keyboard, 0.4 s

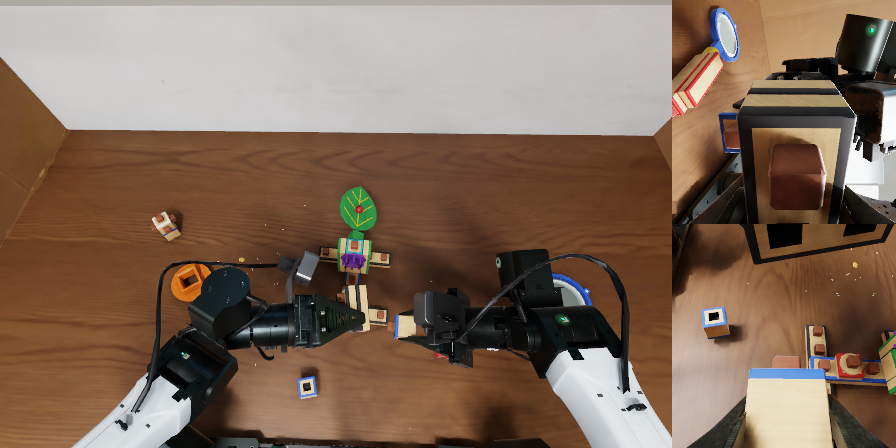R 100 575 138, -84 53 13, 11 -7 99, 31. L 16 526 138, 98 17 10, 19 -97 -15, 32. Camera 754, -2 87 49, 100 2 0

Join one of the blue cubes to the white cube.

R> a12 r24 s7 i2 q5 j7 x31 L> f4 s8 k1 e2 j1 x32
